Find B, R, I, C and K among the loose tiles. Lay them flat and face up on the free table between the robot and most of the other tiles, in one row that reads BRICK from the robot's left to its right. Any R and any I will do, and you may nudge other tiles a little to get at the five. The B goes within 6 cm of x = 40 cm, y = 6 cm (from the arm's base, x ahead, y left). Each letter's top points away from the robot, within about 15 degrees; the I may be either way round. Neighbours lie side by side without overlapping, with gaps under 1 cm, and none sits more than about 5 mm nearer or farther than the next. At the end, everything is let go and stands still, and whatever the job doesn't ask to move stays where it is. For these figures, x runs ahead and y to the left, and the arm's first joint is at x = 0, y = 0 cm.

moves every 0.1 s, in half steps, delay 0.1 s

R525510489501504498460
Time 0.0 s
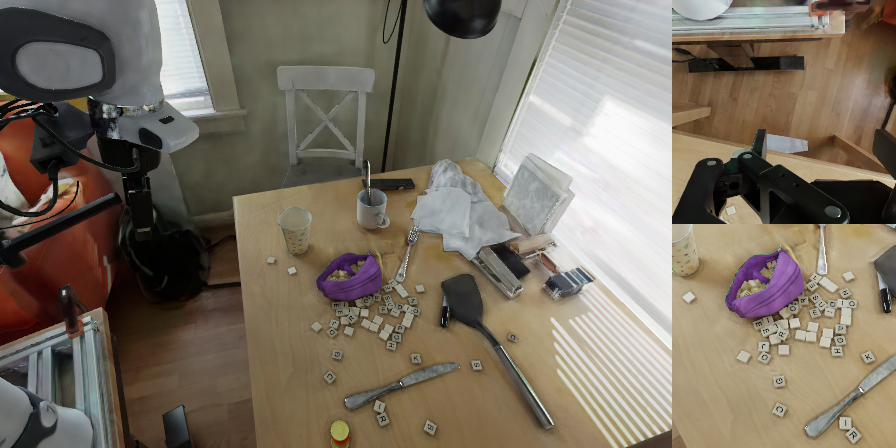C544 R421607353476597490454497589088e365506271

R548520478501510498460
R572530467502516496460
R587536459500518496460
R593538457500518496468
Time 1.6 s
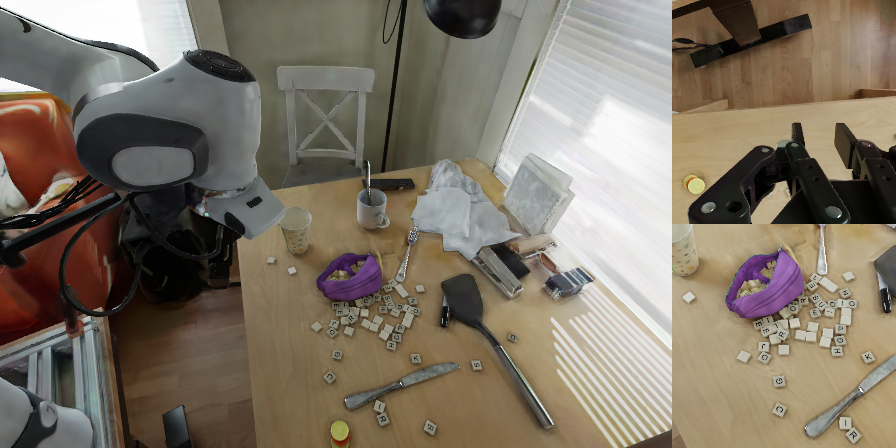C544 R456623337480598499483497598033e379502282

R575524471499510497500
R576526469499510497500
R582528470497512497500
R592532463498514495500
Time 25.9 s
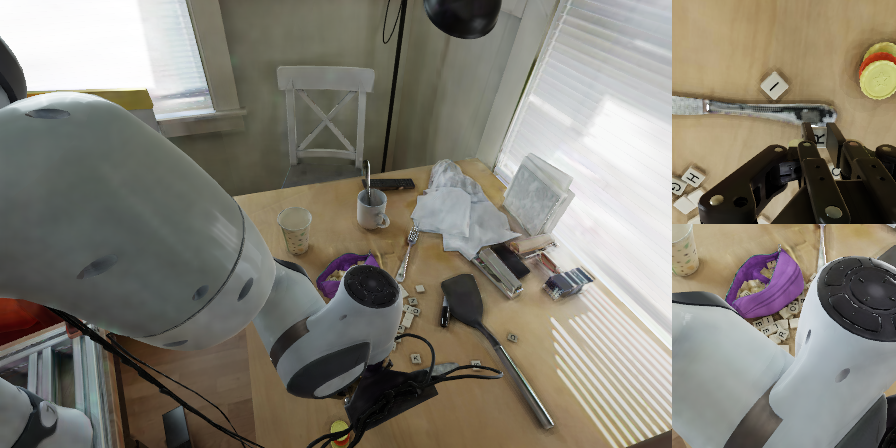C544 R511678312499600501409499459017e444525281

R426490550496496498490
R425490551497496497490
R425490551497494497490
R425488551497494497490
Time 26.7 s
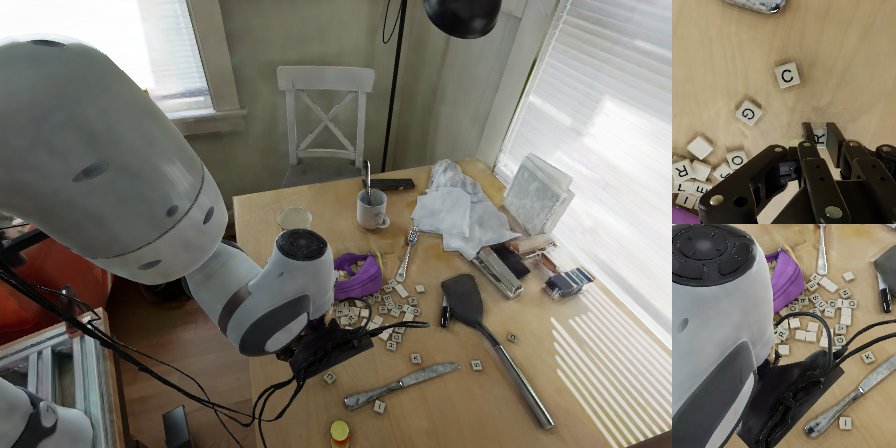C544 R488679329498600501411499454017e438520290

R446490536497496497490
R452494533498496495490
R461498528498496495490
R467500524
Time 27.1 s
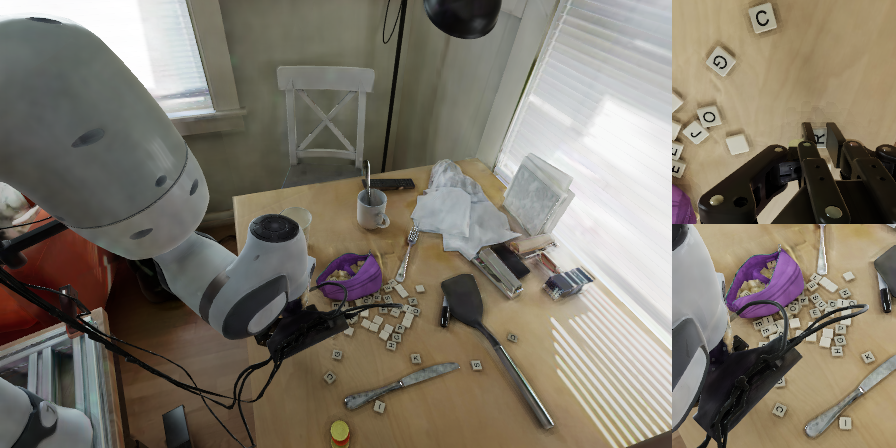C544 R478678336498600500413498451017e435518294

R474506519499496497490
R483510514
R489512510
R497512505
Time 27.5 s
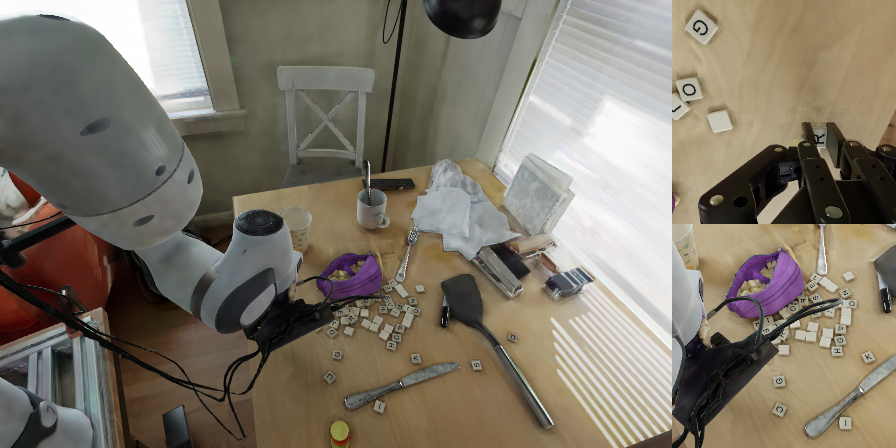C544 R473680339498600500414498450017e434518297

R502516505
R505520504
R507522503
R507522503
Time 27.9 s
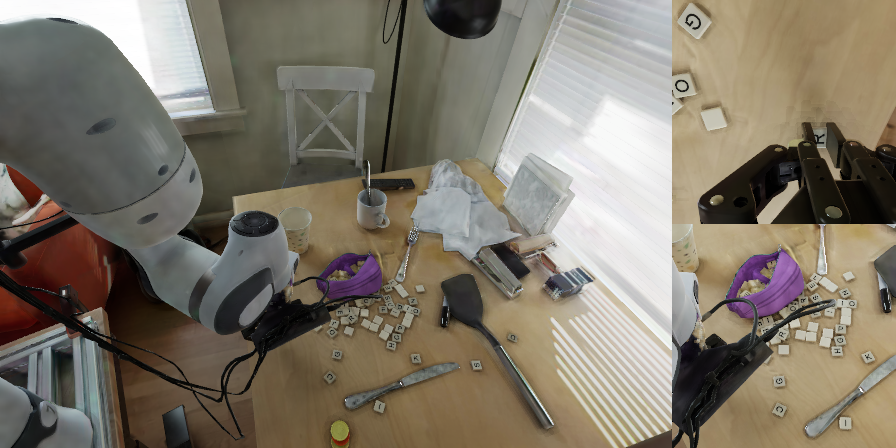C544 R472681340499600500414499449017e434519298

R509520504
R513518506
R513514506
R515514507
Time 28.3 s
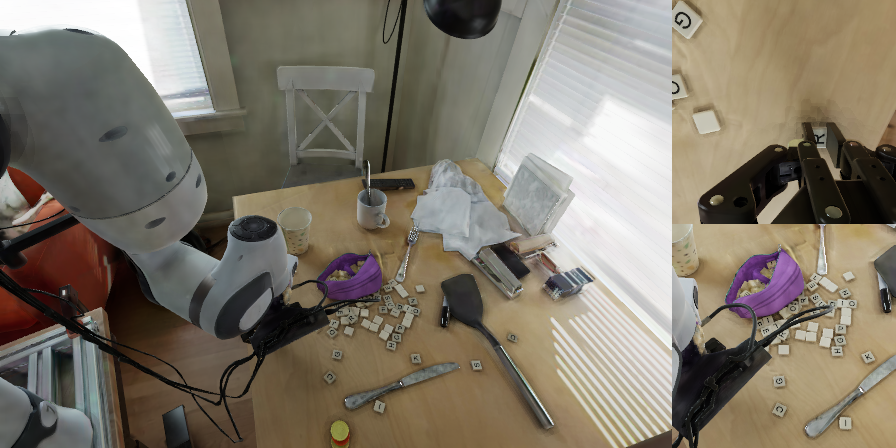C544 R471682339498600500414499449017e435520299

R516512508
R516512508
R516512508
R516512508
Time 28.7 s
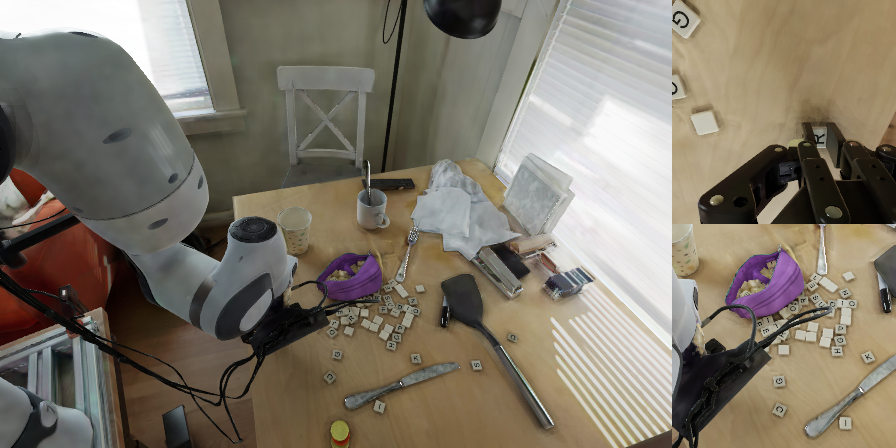C544 R471683339498600500414499450017e436520299

R516510508
R516510508
R513508506
R509506504
